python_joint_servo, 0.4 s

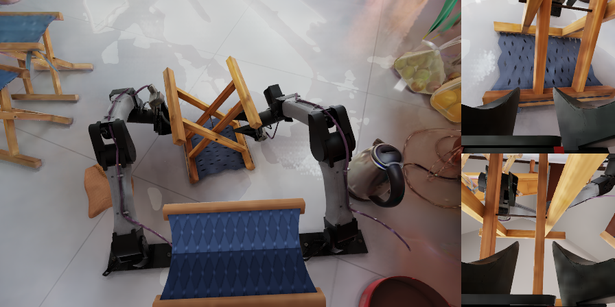R joints 16 131 97 -38 -75 105, 403 -19 160, -18 95 -24, -98 -20 -7, 52. L joints 6 150 132 -92 76 99, 469 200 96, 2 -98 -22, -98 -6 19, 52. Camera -141 16 850, 52 -2 -85, -6 -100 -2
right.servo_j([0.272, 2.288, 1.700, -0.659, -1.317, 1.828])
right.gripper.move(0.052)
left.servo_j([0.101, 2.621, 2.305, -1.603, 1.333, 1.736])
left.gripper.move(0.052)

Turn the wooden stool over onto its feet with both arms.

right.servo_j([0.296, 2.284, 1.723, -0.666, -1.333, 1.853])
left.servo_j([0.075, 2.632, 2.285, -1.583, 1.346, 1.740])
